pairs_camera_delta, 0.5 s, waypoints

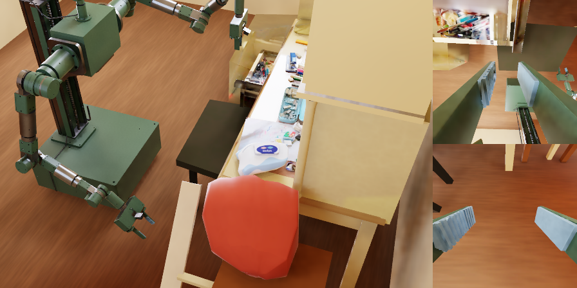R -323 399 2293, 67 68 30, -35 64 -69, 86. L 102 -463 2292, 0 72 69, -30 66 -69, 31. Base. Camera 1308, 0 -73 -69

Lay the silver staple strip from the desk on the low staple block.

R: position x=+0 y=+0 z=+0 | L: position x=+0 y=+0 z=+0 rotation rx=+0.1 ry=-0.1 rz=+0.0 grip=-1 | base forward=+22 left=-10 turn_left=+0.0
